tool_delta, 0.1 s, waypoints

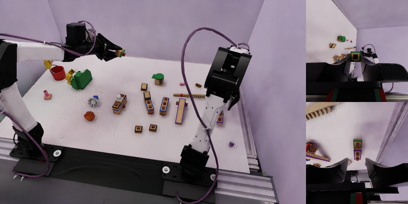R 316 652 628, 1 100 2, 96 0 -27, 61. L -159 484 812, 73 28 63, 34 -94 2, 31. Camera 727, 0 71 70, 100 0 0

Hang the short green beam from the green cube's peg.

R497503516500499500501 L500501499500500499488
